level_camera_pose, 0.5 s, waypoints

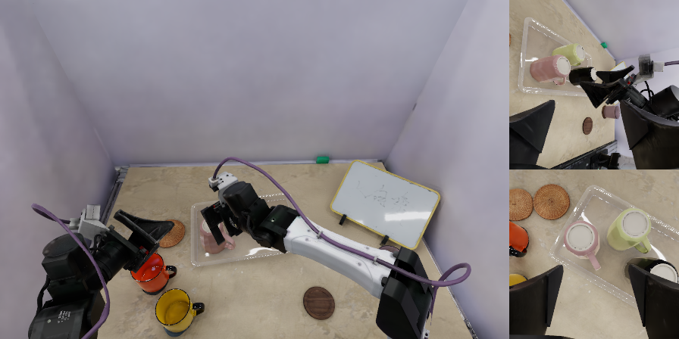R -69 648 420, -51 59 63, 77 -1 64, 89. L -215 557 319, 32 30 90, 54 -84 9, 88. Camera 837, 1 73 69, 100 -1 0
R483662355449559563577499564089 L446639330532530590554416509088

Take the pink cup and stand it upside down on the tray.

R483663355450560563577499564089 L446639330532530590554416509089
